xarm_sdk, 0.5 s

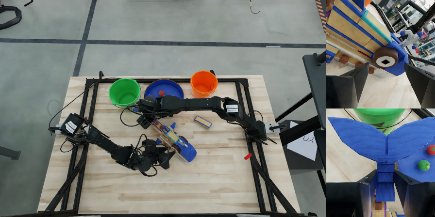R 110 83 115, 35 35 -87, 71 -70 1, 26. L -84 -10 94, 38 -85 -36, -50 -51 70, 59. Camera -297 9 1021, 43 1 -90, -1 -100 -2
right.set_servo_cartesian([110.0, 82.5, 114.6, 179.5, -29.9, 45.8])
right.set_gripper_position(275)
left.set_servo_cartesian([-84.4, -10.1, 93.7, 117.0, -38.3, 6.5])
left.set_gripper_position(626)

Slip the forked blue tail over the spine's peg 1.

right.set_servo_cartesian([108.1, 92.4, 108.2, 180.4, -31.0, 45.4])
right.set_gripper_position(128)
left.set_servo_cartesian([-84.2, -9.9, 93.6, 116.9, -38.4, 6.6])
left.set_gripper_position(618)
